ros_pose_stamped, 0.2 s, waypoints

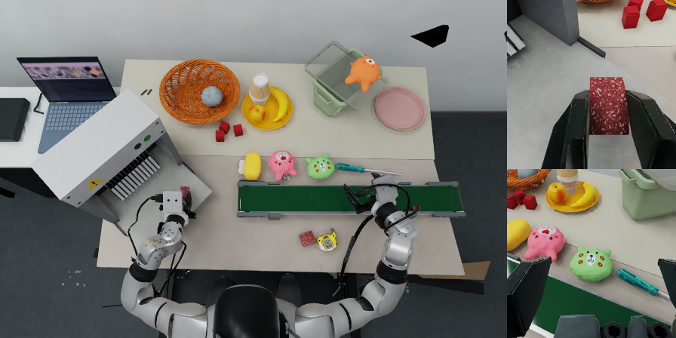R 351 -293 226, 84 34 -43, 38 -93 0, 82. L 339 201 142, 86 -3 -50, -4 -100 0, 25. Camera 79 -5 1034, 36 0 -93, 0 -100 0
right_pose: {position: {x: 0.3509, y: -0.2926, z: 0.2256}, orientation: {x: -0.830, y: -0.161, z: -0.523, w: 0.105}}
right_gripper: {position: 0.0818}
left_pose: {position: {x: 0.3391, y: 0.2006, z: 0.1422}, orientation: {x: 0.867, y: -0.016, z: 0.498, w: 0.010}}
left_gripper: {position: 0.0254}

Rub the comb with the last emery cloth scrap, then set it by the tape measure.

right_pose: {position: {x: 0.3508, y: -0.2925, z: 0.2255}, orientation: {x: -0.830, y: -0.161, z: -0.523, w: 0.105}}
left_pose: {position: {x: 0.3376, y: 0.1575, z: 0.1335}, orientation: {x: 0.864, y: -0.098, z: 0.491, w: 0.058}}
left_gripper: {position: 0.0000}
